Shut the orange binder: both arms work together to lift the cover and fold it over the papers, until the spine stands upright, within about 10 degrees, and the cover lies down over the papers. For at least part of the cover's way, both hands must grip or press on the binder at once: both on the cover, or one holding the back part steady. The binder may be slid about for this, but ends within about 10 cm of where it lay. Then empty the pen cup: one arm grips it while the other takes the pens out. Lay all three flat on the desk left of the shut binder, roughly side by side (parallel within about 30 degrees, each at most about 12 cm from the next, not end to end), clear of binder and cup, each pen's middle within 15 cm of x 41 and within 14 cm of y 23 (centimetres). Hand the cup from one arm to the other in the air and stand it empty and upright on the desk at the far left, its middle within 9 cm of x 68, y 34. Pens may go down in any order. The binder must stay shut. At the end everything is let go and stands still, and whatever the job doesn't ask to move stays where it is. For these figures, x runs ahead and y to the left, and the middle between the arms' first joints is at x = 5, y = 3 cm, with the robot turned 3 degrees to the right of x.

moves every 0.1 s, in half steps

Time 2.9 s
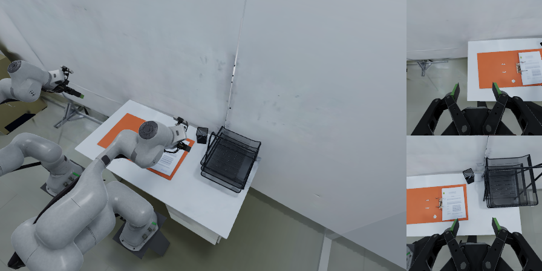C554 R472714393522589541587501451087e386668271 L312711482523587544588501453088e258668341

R495528512497500503500 L496522507493502496500
R490554523491498506500 L490546517485504491500
R490556525491498506500 L490546517485504491500
R489568538490498509500 L493554522482506488500
R487574547490500509500 L498554525482508486500
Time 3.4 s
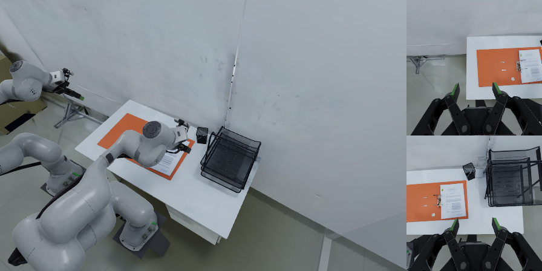C554 R471723395519591537588501452087e388665274 L309718484525589537588494453088e257665345

R484582552490500511500 L501558527481508484500
R481590554488500511500 L500562531479508483500
R479594555489500513500 L500566533477508483500
R479592555487500514500 L499564535477508483500
R479592555487500514500 L497562538477508483500
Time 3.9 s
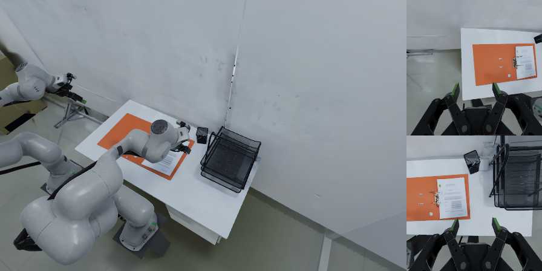C554 R468739402513595529589502454087e397655284 L307732487534591523585480452088e256658357

R479592555487502514500 L496560542477508483500
R479590555489502513500 L496558542477508483500
R482588556489502513500 L495558545478508485500
R482588558487502512500 L493560545478508485500
R484586558487502512500 L493560545478508485500
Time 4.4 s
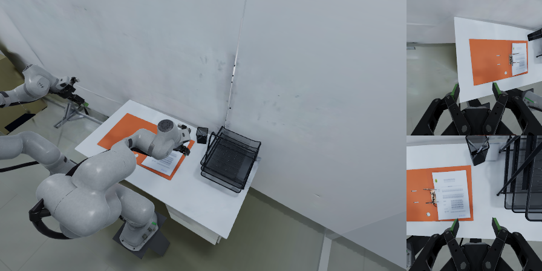C554 R465756408506598521589504455087e407646300 L304745491544589508581465453088e256650374

R483586562487502512500 L493562545478508485500
R483588562487502514500 L491564544476508486500
R485588562487502514500 L490562540476508486500
R485590562487502514500 L490562540474508486500
R487592561487500512500 L488562542474508488500
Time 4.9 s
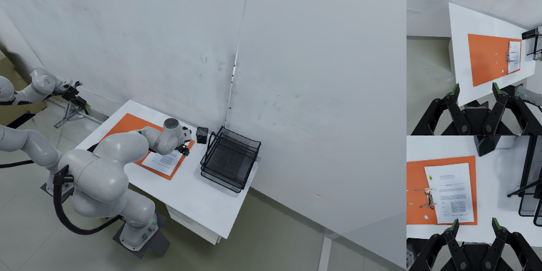C554 R462772415499599512589507454087e417643320 L302757496553585494575450457088e263645395

R486592559487500512500 L488564542476508488500
R488596557488498511500 L487568545476510488500
R489598554490498511500 L485572547474510488500
R490590550492498508500 L483570546477510491500
R493592545495498505500 L485576545478510493500
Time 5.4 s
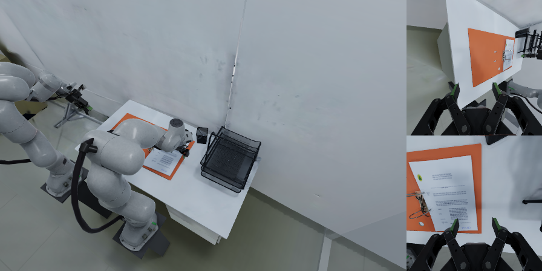C554 R460789422493600504589508454087e425645342 L300769500560577480568437463088e282646420

R494594541 L486578543478510493500
R494582534 L491566535481508492500
R495580528 L494574533485506491500
R496574526 L502576531489504490500
R498554523 L504554524494504491500
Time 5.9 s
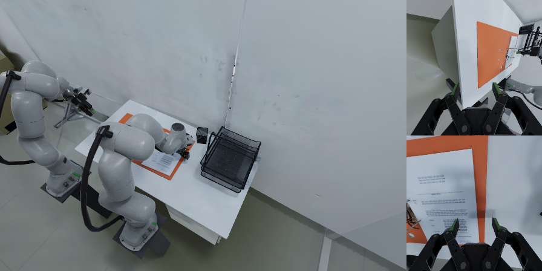C554 R459804425492600503589508455087e429651356 L299784504561573469566432468088e297658441

R499536519 L507552521498502492500
R500520516 L511544520500502492500
R500510515 L515540517502500491500
R499504513 L510528516502500493500
R499504511 L508524514502500493500
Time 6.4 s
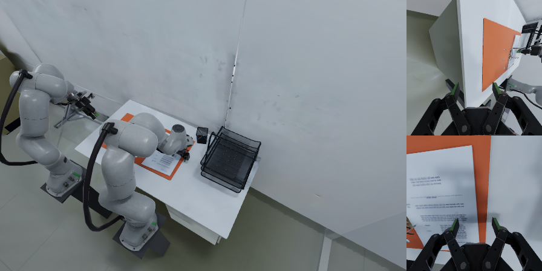C554 R459807426492600503589508455087e431653361 L300792505561572466564430468088e299664448

R499506511 L508522516503498495500
R501506510 L508520516505498495500
R501508510 L508522516505498495500
R501508510 L508522516505500497500
R501506510 L506520517505500497500
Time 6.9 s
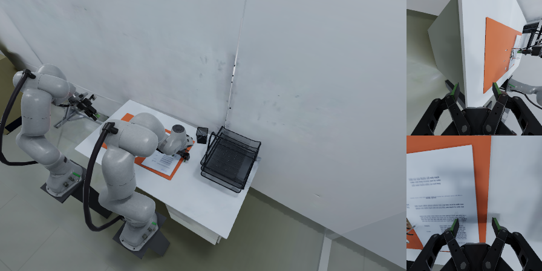C554 R459808426492600503589508455087e431653361 L301796505562571466564430469088e300666451

R501506510 L505514517
R501506510 L503508518505498497500
R501508510 L503504518505498497500
R500508508 L500502516505498497500
R502508506 L502502514
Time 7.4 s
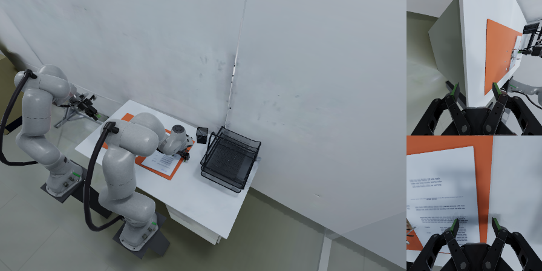C554 R458809427492600504589509455087e431654362 L301797506562571467563430468088e300667451

R501508504 L500502508
R502506501 L501502504
R502506501
R502504501
R502504501
R502504501
R502504501
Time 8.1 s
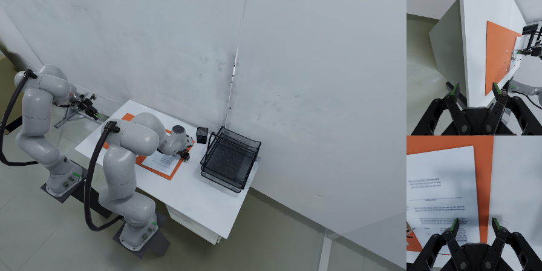C554 R459810428492600504589509455087e431654363 L301798507563571468563429467088e300667452

hold
hold
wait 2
R498502501 L507508496
R495502503 L513518493
R487502507 L520526491
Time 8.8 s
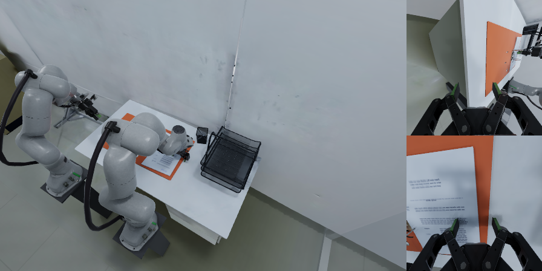C554 R459810428492600504589509455087e432654363 L302798507563571468563429467088e300668452

R480502509 L523532486
R471500514 L523536484
R463498518 L522536480
R456498520 L520532480
R452498521 L519526478
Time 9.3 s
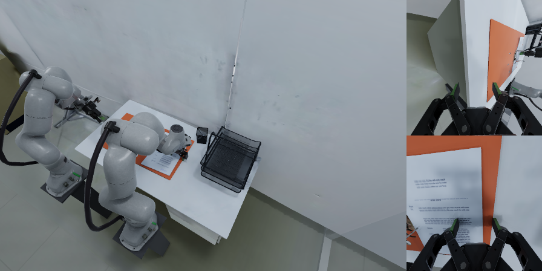C554 R455810430491600505589510456087e431655363 L306804506563571468563429467088e302670454

R448496524 L516520481
R446496524 L516516481
R444496525 L514514482
R446496524 L514514482
R448496524 L510510483
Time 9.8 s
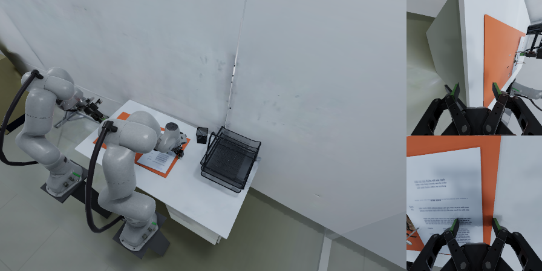C554 R447810434491599505589510456087e428655365 L309807505563571468563429467088e303671455

R448496524 L508506483
R450496523 L504502484
R448498522 L505500486
R448498524 L503500487
R450498523 L503500487
